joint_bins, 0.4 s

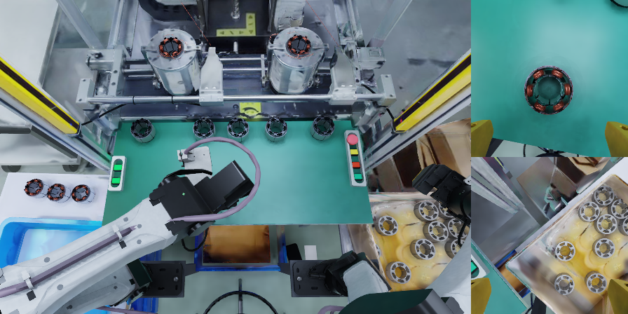R joints -55 66 51 -49 -6 -13, 169 -440 357, 34 -28 -90, -65 -76 0, 85. L joints -54 74 48 -52 -22 -62, 194 74 315, 42 7 -90, 18 -98 1, 85. Camera 45 -3 944, 34 1 -94, -1 -100 -1

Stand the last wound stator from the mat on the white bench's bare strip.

128 128 128 128 128 128 233 128 129 129 128 128 128 233
